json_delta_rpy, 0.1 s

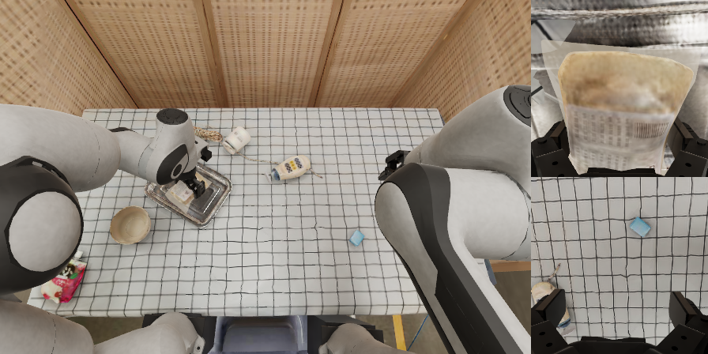R 340 -242 319, 5 1 -100, -100 -1 -5, 85. L 439 276 20, -20 11 -97, -49 -87 0, 72. Camera 153 9 847, 39 1 -92, 6 -100 1

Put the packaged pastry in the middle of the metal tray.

{"left": {"grip": 1.00}}
